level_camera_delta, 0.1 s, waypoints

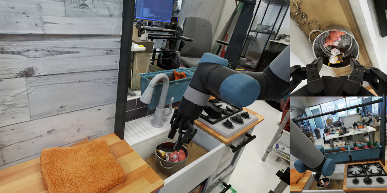R 154 385 493, -22 97 -10, 17 -7 -98, 57. Camera 509, 6 43 90, 99 -14 0

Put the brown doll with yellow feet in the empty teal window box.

R494522496501501500488
